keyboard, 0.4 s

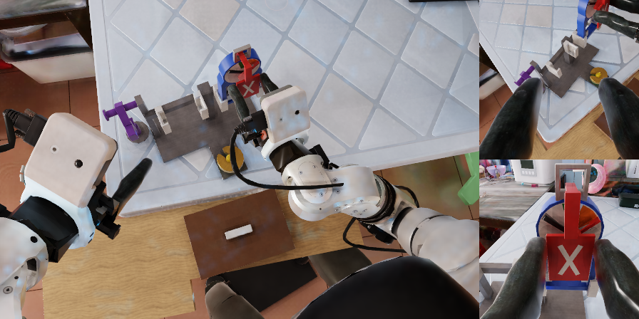R 14 469 222, -41 14 90, 91 2 41, 33. L -120 366 101, 33 64 70, 86 10 -49, 42. Camera 680, 0 97 25, 100 0 0

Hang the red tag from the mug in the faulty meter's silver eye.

R> d1 w1 z13
